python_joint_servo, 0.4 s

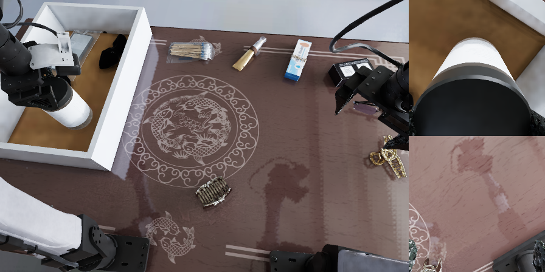R joints -8 88 86 -89 0 35, 251 -262 201, -1 0 -100, -68 -74 1, 93. L joints 23 104 97 -82 0 87, 307 365 171, 0 1 -100, -90 -44 -1, 77. Camera 48 -11 571, 40 7 -91, 9 -100 -4
right.servo_j([-0.136, 1.528, 1.497, -1.546, 0.006, 0.604])
right.gripper.move(0.093)
left.servo_j([0.397, 1.812, 1.688, -1.439, -0.006, 1.512])
left.gripper.move(0.077)

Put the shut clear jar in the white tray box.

right.gripper.move(0.094)
left.servo_j([0.397, 1.841, 1.594, -1.320, -0.003, 1.510])
left.gripper.move(0.058)
